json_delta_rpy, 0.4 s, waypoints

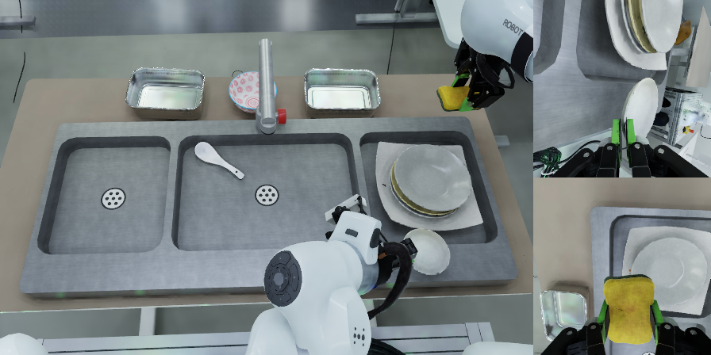R 515 -406 233, 0 -1 -100, -100 -8 0, 44. L 231 -277 106, 27 -72 -64, 22 -60 77, 5. Camera -4 4 878, 48 -3 -88, -4 -100 2

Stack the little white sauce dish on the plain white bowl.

{"right": {"rotation": {"roll": 0.0, "pitch": -0.1, "yaw": 0.0}, "grip": 0.06}, "left": {"position": {"x": 79.5, "y": 137.9, "z": 3.2}, "rotation": {"roll": -1.3, "pitch": -0.3, "yaw": -0.2}, "grip": 0.00}}
